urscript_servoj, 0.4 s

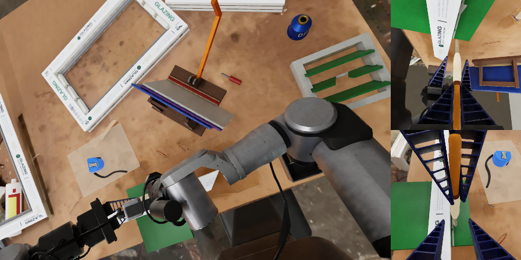R joints -66 -14 69 -107 -46 59 -78, 227 238 98, 4 71 -70, 100 -3 3, 43. L joints -5 115 -46 -113 -2 -49 -142, 226 268 150, 11 -73 -67, 98 21 -7, 12. Camera 258 -78 692, 16 17 -97, -39 -89 -22
servoj([-1.1531, -0.2493, 1.2092, -1.8637, -0.8102, 1.0310, -1.3550]) # right
rq_move(150) # right
servoj([-0.0922, 2.0157, -0.8054, -1.9728, -0.0371, -0.8616, -2.4786]) # left
rq_move(226) # left

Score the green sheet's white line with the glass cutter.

servoj([-1.0641, -0.3956, 1.2378, -2.0322, -0.7718, 1.0156, -1.3472]) # right
rq_move(61) # right
servoj([-0.0818, 2.0114, -0.8264, -1.9226, -0.0026, -0.9066, -2.4559]) # left
rq_move(255) # left
